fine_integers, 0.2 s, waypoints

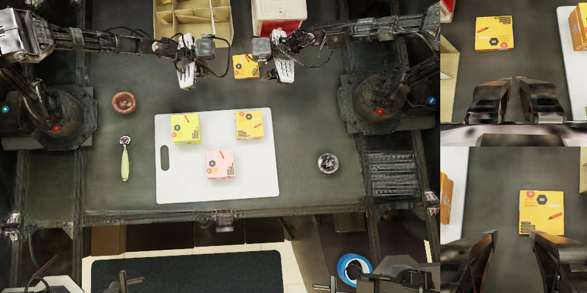R 99 -136 69, -2 48 -88, 100 7 1, 40. L 106 25 66, 0 -64 -77, -100 1 -1, 4. Camera -312 13 1002, 20 -1 -98, -5 -100 0
9906,-13611,6911,-18656,-20071,-4892,4023,10588,2467,6559,18088,-18317,6660,380

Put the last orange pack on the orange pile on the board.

12758,-17276,3712,-19118,-19814,-4574,3988,13766,227,3710,18794,-18295,6205,323
